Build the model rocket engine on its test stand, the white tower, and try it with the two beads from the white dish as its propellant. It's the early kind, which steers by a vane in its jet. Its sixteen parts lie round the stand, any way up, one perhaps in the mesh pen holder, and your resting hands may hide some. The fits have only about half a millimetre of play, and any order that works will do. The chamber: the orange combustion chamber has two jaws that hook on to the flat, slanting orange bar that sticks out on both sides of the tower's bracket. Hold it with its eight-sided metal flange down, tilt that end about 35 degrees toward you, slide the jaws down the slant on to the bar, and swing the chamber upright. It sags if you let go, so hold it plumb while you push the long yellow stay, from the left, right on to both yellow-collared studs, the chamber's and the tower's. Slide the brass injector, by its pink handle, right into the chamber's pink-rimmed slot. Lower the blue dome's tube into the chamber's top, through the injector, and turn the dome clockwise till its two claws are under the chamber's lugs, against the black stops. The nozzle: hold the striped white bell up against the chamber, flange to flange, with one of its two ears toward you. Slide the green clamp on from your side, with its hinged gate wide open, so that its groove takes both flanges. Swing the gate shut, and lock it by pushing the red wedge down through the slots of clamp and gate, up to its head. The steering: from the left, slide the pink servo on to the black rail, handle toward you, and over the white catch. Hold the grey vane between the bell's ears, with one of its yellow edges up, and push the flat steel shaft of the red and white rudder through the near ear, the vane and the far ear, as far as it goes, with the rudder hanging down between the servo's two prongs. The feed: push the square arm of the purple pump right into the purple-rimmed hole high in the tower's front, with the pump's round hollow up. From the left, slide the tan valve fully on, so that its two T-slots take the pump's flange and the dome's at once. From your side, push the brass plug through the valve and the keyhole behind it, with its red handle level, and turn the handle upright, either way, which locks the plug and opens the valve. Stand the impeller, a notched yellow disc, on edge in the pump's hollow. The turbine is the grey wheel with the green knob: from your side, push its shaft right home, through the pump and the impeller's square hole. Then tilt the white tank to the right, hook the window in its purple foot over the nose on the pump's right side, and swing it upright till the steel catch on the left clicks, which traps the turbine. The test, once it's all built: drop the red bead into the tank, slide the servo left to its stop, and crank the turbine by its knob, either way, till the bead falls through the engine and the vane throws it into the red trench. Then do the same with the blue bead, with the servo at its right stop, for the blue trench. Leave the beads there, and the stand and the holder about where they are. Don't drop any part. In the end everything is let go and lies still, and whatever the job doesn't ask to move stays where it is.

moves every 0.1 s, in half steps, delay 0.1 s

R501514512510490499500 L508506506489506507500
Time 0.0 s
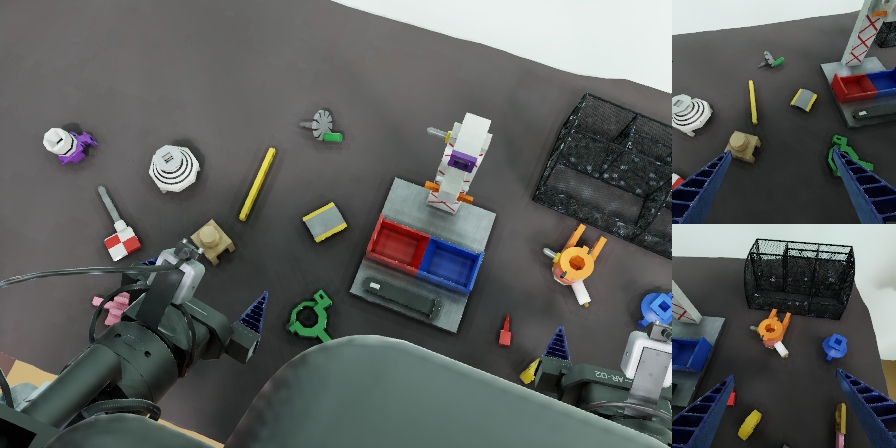C571 R576694278520557580597497478103e545650161 L466694298542556571586501449104e407634194

R502528524518480499500 L514510513481512513500
R506550533520478499460 L531504515476516519500
R506558546523476500460 L542510504470520522500
R506556542518480499473 L563514486469526524460e518576629
R505548538514484497492 L574526467466528527460e539570639
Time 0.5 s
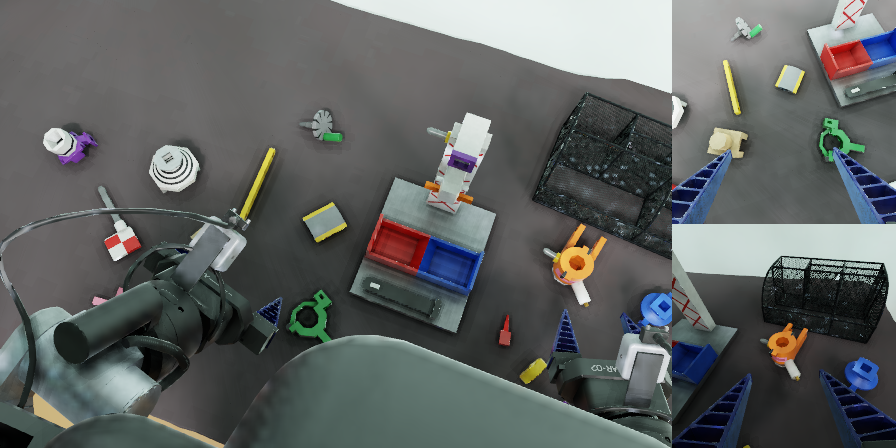C571 R577703289503539592600500497063e564647163 L473699296538581546576501435089e409648213

R499534535510488498500 L567530462473526523460
R499524529508492498500 L555532465480524519460
R498514525504496501500 L535532468484520517460
R501512520 L523528478487516514460e515508558
R501504512 L511524485491512513476e501500553
